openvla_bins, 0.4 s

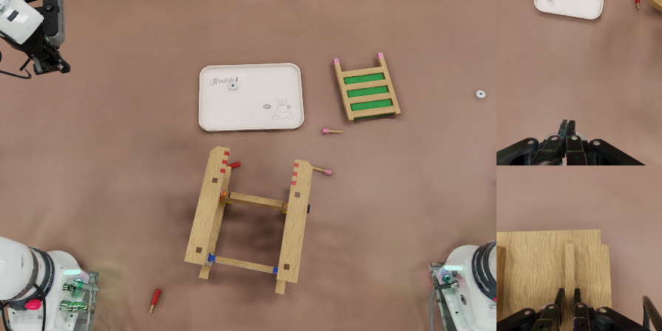R 838 12 1001, -20 14 97, 87 -44 24, 11. L -416 -218 874, 16 31 94, 18 92 -34, 0. Camera 1034, -2 -35 -94

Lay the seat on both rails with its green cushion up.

93 118 123 118 111 137 1 128 128 128 128 128 128 0
